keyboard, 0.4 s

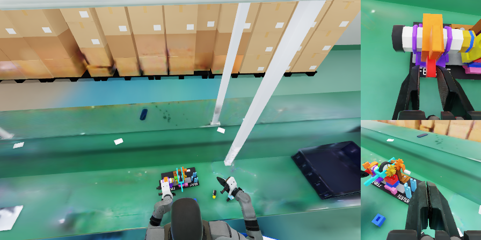R 219 899 322, -62 25 74, 77 0 64, 0. L -104 1051 316, -14 69 71, 97 -3 22, 20. Camera 1129, -1 75 66, 100 1 0

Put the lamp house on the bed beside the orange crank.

R> d7 f27 w10 k10 e1 l6 z50 L> d5 f4 s20 q1 x1
